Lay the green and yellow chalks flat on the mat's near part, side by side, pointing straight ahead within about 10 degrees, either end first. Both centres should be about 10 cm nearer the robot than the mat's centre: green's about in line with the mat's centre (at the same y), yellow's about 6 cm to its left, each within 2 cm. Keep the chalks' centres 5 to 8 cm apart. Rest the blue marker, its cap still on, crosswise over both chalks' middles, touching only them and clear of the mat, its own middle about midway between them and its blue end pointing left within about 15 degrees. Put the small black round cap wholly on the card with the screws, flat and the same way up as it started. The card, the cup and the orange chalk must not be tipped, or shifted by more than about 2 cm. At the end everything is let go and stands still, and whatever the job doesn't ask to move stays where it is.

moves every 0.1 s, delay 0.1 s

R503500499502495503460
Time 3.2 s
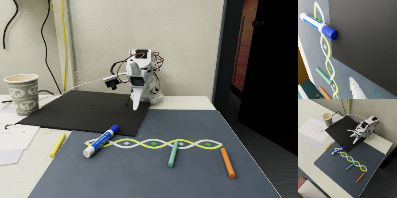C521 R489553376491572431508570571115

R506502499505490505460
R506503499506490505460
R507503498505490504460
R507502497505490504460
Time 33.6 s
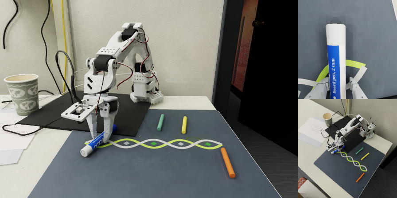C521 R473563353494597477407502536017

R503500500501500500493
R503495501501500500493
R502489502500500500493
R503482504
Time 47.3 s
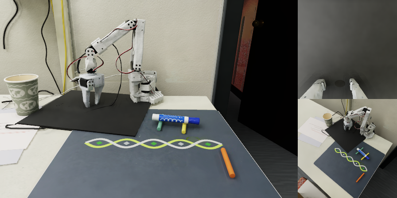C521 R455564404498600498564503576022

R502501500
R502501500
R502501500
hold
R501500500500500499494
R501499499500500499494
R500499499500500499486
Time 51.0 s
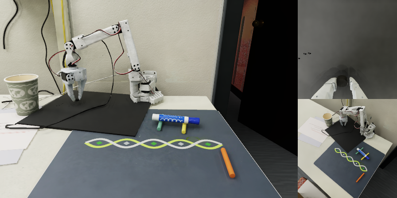C521 R441561406501600498573501568011

R500509501
R500510501
R502509502
R502506502
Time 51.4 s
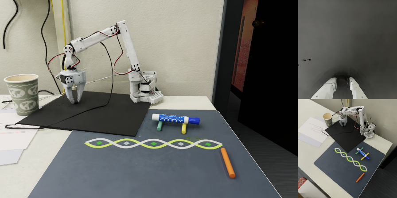C521 R440563406499600498573502568011

R502504502
R501503502
R501503502
R501503502
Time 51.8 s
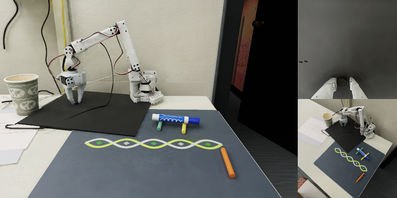C521 R441564406500600498573501568011

R501502501
R502502500
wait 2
R502500501500501500514
R503500502500501500512
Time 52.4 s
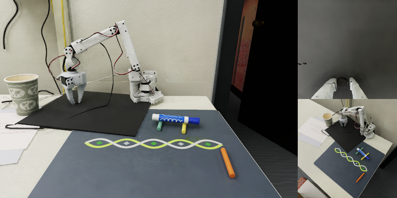C521 R441564406500600498573501568012

R503492502500501499510
R502483500
R504475500500500501524
R504469500500500503523
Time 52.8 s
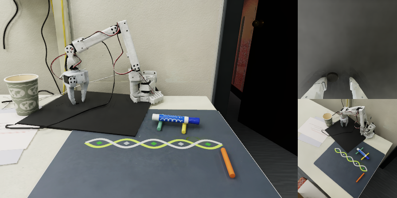C521 R444560407504600499574497567029

R507471501500500503516
R510474501500500503505
R513477501
R516480502
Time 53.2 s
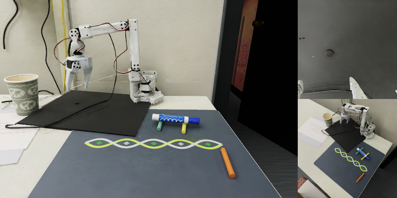C521 R447551408502600499574499567044

R510488501
R503495500
R500498499
R500498499
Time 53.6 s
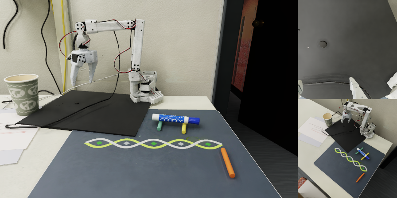C521 R450548409502600499574500567045

R501498499
R500498499
hold
hold
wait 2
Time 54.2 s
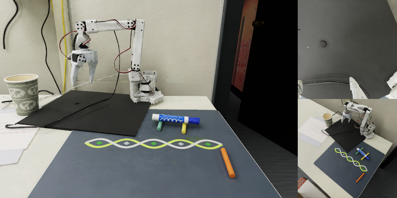C521 R450548409502600499574500567045

hold
hold
hold
hold
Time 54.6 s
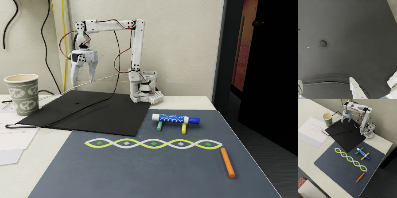C521 R450548409502600499574500567045

hold
hold
hold
hold
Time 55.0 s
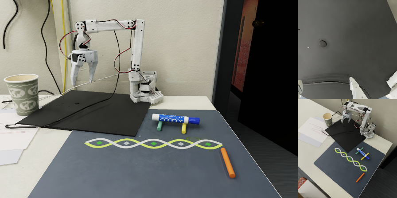C521 R450548409502600499574500567045

hold
hold
hold
hold
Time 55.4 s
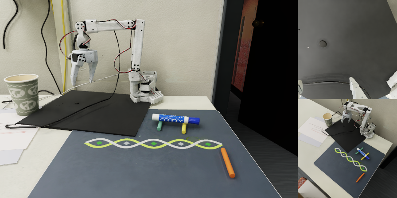C521 R450548409502600499574500567045

done
